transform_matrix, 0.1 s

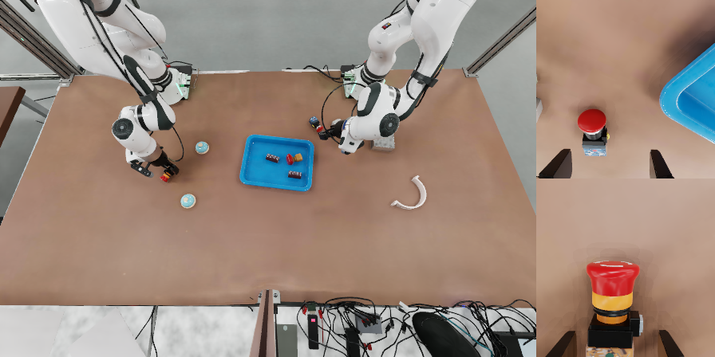R 445 -457 20, 1 -1 -100, -48 -88 1, 67. L 300 279 116, -47 -28 -84, 51 -86 1, 65. Camera 816 24 948, -33 -1 -94, 0 100 -1
right matrix: 0.879 -0.476 0.007 0.445 -0.476 -0.879 -0.010 -0.457 0.011 0.005 -1.000 0.020; gripper: 0.067
left matrix: 0.723 0.510 -0.465 0.300 0.425 -0.860 -0.282 0.279 -0.544 0.006 -0.839 0.116; gripper: 0.065

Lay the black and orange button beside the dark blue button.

right matrix: 0.870 -0.493 0.004 0.445 -0.493 -0.870 0.005 -0.453 0.001 -0.006 -1.000 0.019; gripper: 0.063
left matrix: 0.701 0.517 -0.491 0.333 0.426 -0.856 -0.293 0.276 -0.572 -0.004 -0.820 0.128
